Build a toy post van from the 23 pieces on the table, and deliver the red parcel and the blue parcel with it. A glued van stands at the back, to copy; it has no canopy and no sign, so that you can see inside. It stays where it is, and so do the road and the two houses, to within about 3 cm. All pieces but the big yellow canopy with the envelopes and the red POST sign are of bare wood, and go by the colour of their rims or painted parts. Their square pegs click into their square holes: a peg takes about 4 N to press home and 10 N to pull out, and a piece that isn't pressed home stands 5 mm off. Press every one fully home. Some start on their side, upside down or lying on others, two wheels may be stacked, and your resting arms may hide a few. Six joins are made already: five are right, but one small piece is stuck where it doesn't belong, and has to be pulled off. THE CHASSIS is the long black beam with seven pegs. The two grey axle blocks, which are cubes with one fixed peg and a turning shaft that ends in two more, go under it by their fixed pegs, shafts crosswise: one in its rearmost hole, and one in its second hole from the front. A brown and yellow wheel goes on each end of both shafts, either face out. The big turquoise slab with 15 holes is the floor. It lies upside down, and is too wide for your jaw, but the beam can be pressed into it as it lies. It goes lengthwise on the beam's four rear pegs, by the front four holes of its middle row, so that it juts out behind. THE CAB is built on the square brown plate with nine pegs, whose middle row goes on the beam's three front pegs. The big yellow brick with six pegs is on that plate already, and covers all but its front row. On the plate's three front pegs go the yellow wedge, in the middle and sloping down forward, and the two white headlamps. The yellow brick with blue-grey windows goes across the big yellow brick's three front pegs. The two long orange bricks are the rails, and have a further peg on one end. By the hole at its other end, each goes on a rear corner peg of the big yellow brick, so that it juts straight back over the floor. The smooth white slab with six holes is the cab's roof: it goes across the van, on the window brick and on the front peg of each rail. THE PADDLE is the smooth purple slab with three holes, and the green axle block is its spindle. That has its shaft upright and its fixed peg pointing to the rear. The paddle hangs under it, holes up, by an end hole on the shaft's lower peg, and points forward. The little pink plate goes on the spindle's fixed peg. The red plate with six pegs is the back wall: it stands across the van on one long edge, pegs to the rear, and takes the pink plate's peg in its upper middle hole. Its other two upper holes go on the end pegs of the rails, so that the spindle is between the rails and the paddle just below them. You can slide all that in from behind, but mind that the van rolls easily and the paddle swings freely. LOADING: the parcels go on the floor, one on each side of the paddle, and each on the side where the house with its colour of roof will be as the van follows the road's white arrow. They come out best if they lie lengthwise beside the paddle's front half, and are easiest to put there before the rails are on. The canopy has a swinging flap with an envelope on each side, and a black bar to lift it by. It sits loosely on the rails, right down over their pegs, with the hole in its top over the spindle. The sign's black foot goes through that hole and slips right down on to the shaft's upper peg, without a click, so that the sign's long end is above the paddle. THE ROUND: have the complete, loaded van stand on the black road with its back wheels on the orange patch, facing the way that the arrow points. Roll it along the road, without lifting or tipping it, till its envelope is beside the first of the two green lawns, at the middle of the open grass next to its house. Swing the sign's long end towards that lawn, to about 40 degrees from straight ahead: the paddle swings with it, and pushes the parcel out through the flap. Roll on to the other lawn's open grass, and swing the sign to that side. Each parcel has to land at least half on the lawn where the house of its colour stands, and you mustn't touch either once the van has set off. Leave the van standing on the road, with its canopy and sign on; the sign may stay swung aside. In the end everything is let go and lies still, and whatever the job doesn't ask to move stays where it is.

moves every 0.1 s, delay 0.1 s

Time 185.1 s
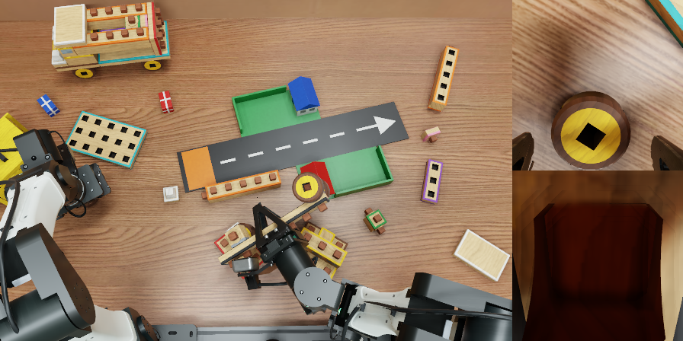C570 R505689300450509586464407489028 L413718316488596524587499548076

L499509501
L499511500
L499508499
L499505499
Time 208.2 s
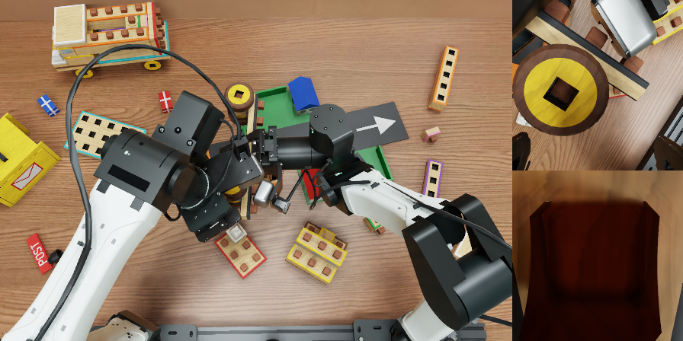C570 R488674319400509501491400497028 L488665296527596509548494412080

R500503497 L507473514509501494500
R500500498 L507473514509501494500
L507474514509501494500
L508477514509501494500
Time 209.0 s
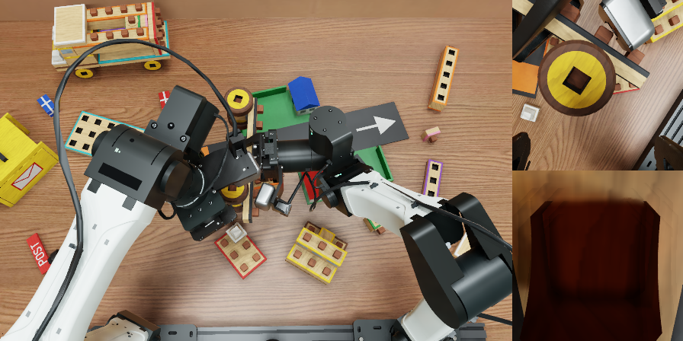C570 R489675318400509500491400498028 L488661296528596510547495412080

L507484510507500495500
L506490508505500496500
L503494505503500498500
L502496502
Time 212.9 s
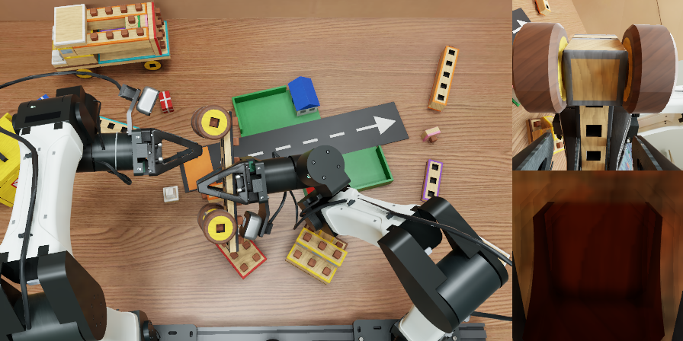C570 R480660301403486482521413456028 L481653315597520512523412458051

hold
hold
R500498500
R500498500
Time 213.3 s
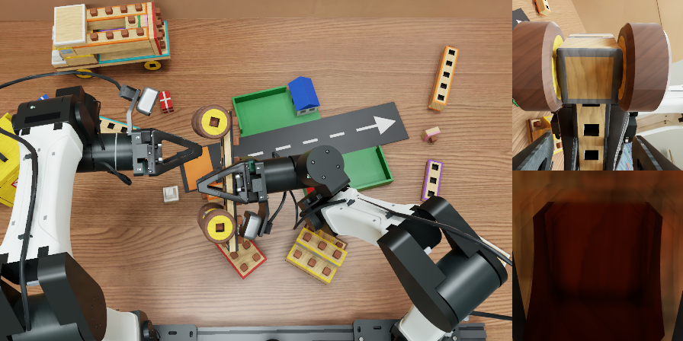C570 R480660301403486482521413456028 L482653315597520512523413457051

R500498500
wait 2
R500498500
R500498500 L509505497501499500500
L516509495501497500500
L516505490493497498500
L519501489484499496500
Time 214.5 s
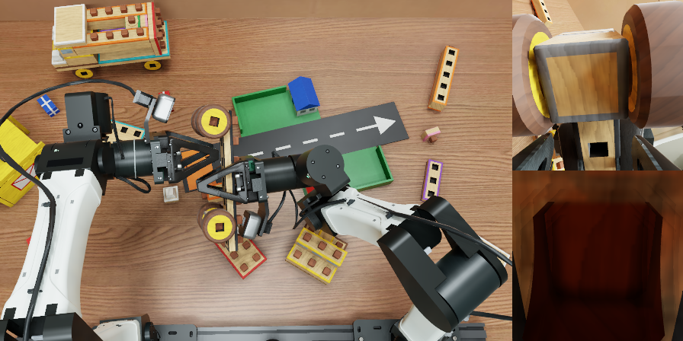C570 R480660302403486482521413456028 L488655314597518517525417450051

L512504498491500500500
L512506500493500500500
L512506500494500501500
L509505499493500501500
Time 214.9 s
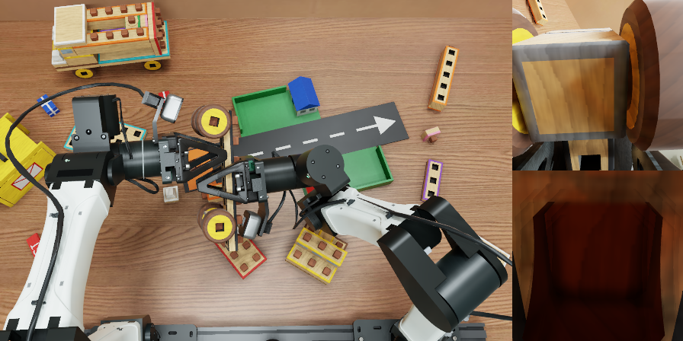C570 R480660302403485482521413456028 L491655314597518516523415453051

L506505500494500501500
L504505500496500502500
L504504500
L504504500
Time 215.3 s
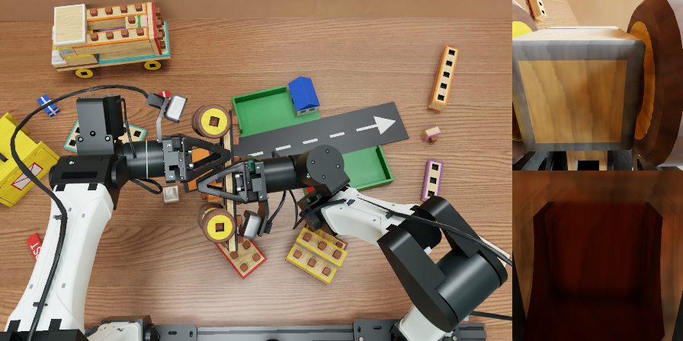C570 R480660302403485482521413456028 L492655314597518516523413456051

L504504500
L502503501
L501502501
L501501502
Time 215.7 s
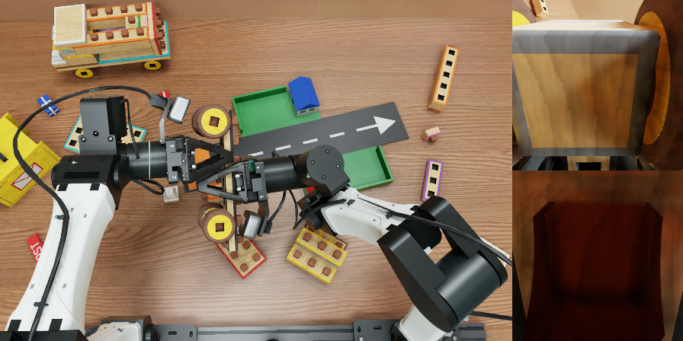C570 R480660302403485482521413456028 L493656313597520515525413457051

L501500502
L500500502
L500499502
L500499502
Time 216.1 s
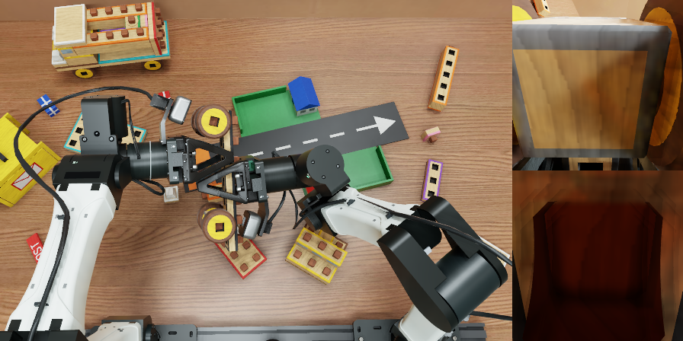C570 R480660302403485482521413456028 L493657314597520515525413457051

L500498502
L500498501
L500498501
L500498501
L498497503
L495496505501499499500
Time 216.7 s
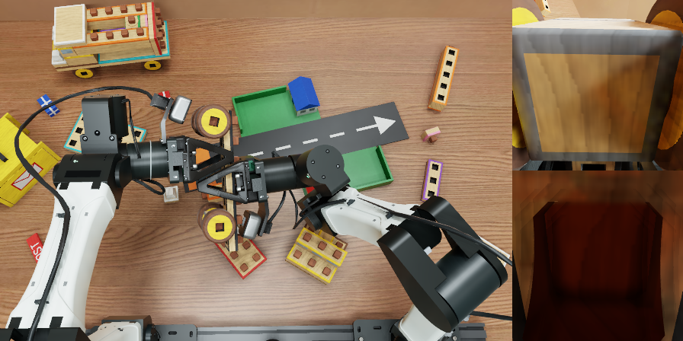C570 R480660302403486482521413456028 L493657314597520515525413458051

L495498504
L497499501
L497498501
L497499501501500499460
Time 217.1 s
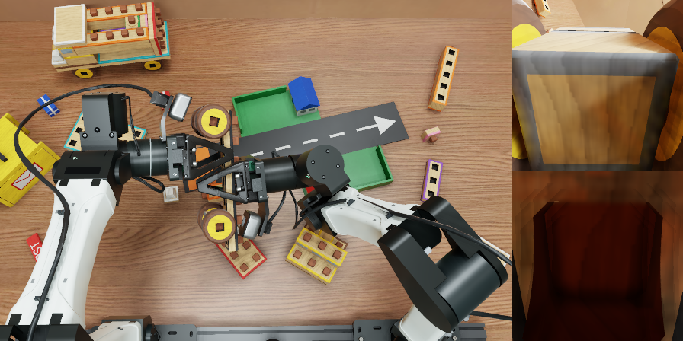C570 R480660301403486482521413456028 L493657315597520515525413458051

L497498501501500499460
L497498500502500499469
L497499500502499500469
L497499500501499500469
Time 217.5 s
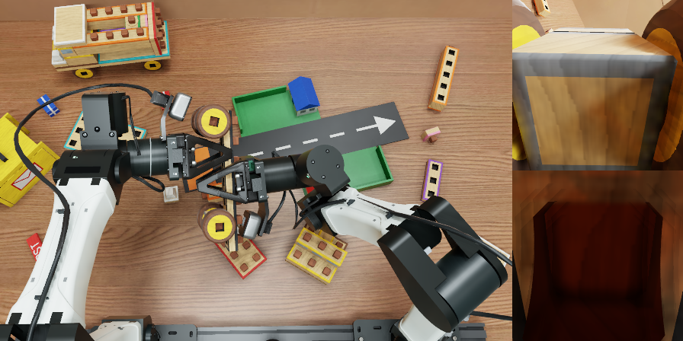C570 R480660302403486482521413456028 L493656315597520515525413458031

L497499500
L498499500
L498499500
L498499500
L498499500
L498499500
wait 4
R500501499500500500530
R500501499500500500530
R500502499500500500524
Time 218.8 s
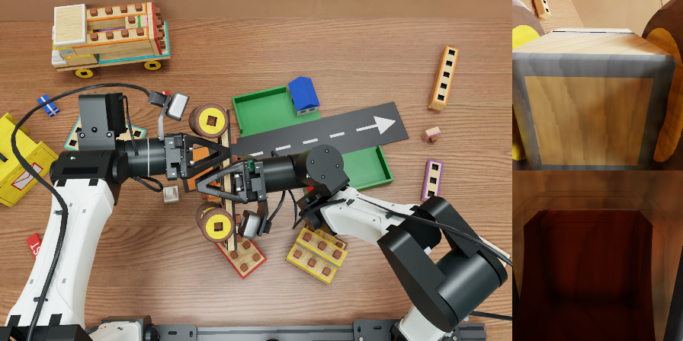C570 R480659302403485483521413455055 L491656315596520518526413458031

R500504499 L506501497
R500504499 L506501497
R500504499 L506501497
R502504499 L502500497
R504504500 L498500497
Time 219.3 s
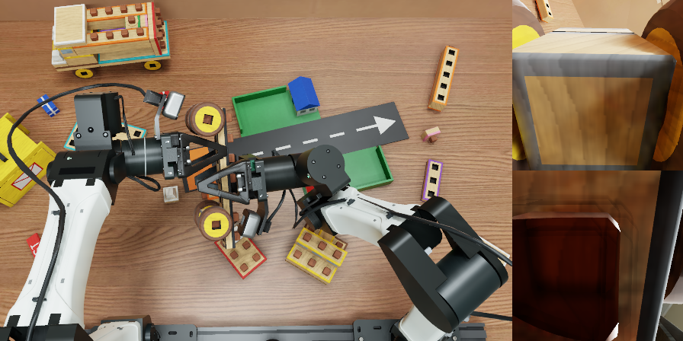C570 R480659302403485482522413455056 L491656315596520517526413457031

R508505501 L491499496
R512506502 L486495498
R516508505497501498500 L482491503505501499490
R516508506496501498500 L482490505508501498490
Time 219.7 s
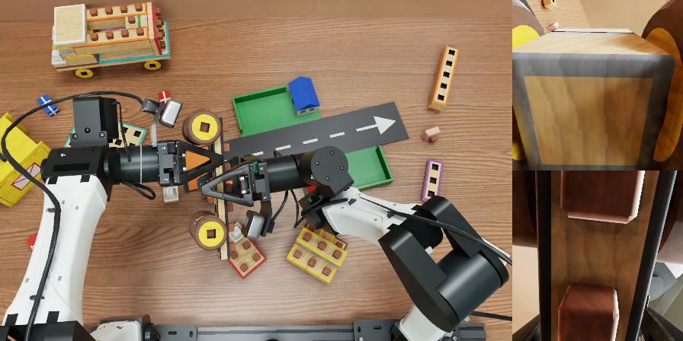C570 R482659301403485480523414454056 L488657312596523516527411465031

R514506504497501499500 L485490505510502498490
R512506503497501499500 L488490505510502497490
R511507504496501498500 L490490506510502497490
R510506504496501498500 L490490505508501497490
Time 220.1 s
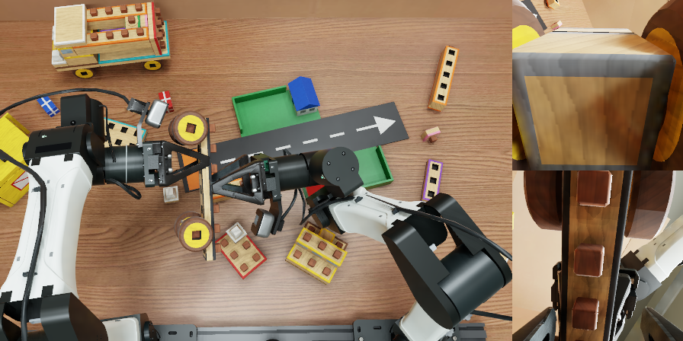C570 R486660302403485480523414454056 L483657311596523515527412461031

R510505504497501499500 L490490506507500497490
R508504503497501499500 L493491506506500497490
R507506504496502499500 L493492506504500497490
R508506504496502499500 L493493506502499496490
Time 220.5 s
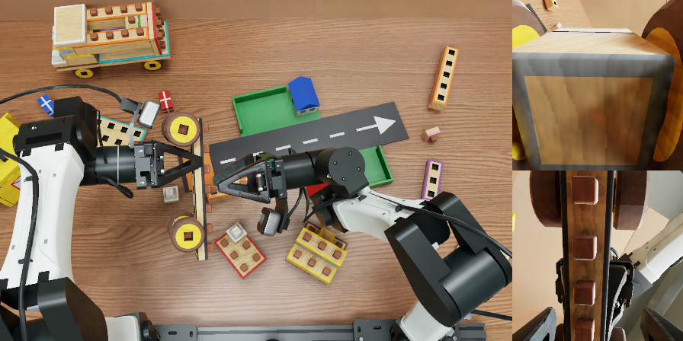C570 R488660302403485479523414454056 L481656311596523514527414458031

R507506504497502499500 L493494507502499496490
R505506504496502498500 L496494507502499497490
R503506504497502499500 L498493507501499497490
R503505504497502499500 L498493507500499497490
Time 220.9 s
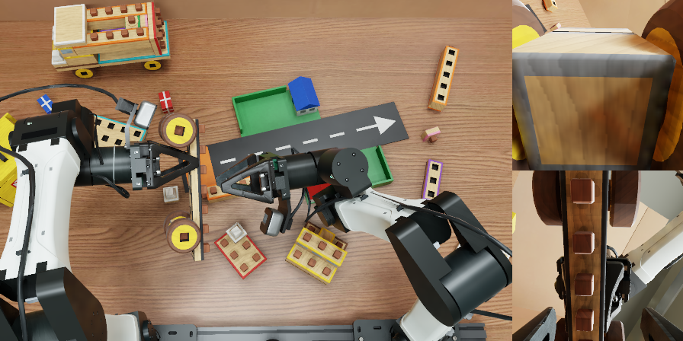C570 R489660302403485479523414454056 L480656311596523514527414456031

R503505504497502499500 L498493506500499496490
R503505504497502499500 L498494506500499496490
R502504504497502499500 L498495505499498497490
R501503503 L499496503
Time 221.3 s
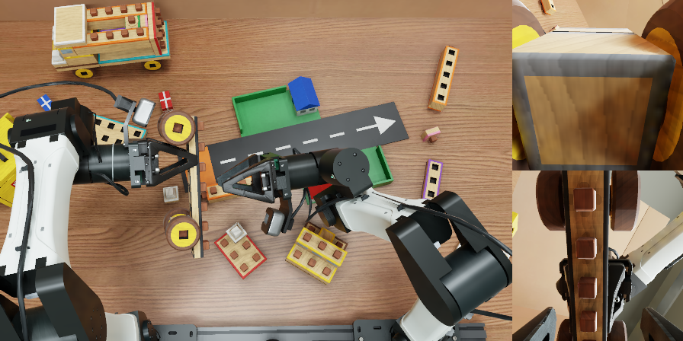C570 R489661302403485480522414455056 L480655312597521515526414455031

R500502502 L500496502
R500502502 L500497501
R500501502
R499500502
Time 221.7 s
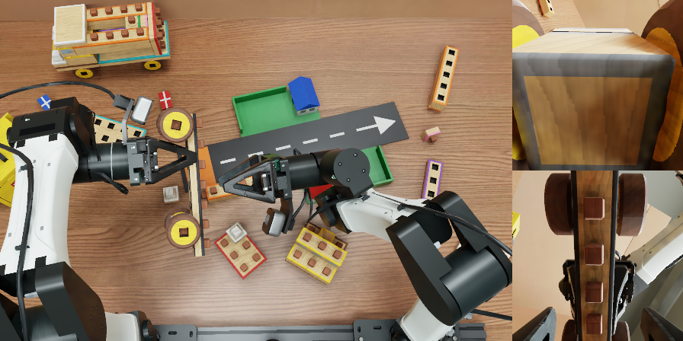C570 R489661302403485480522413455056 L480654312597520516525413457031

hold
hold
hold
hold
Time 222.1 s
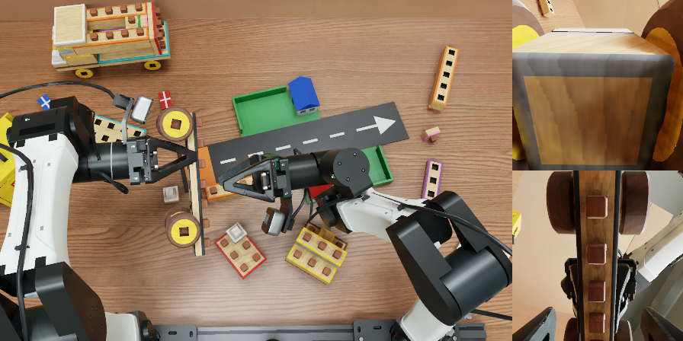C570 R489661303403485481522413456056 L480654313597520516525413457031

hold
L491509505492500505490
L482518511484499510490
L468534520472495519490
L459550524462493525490
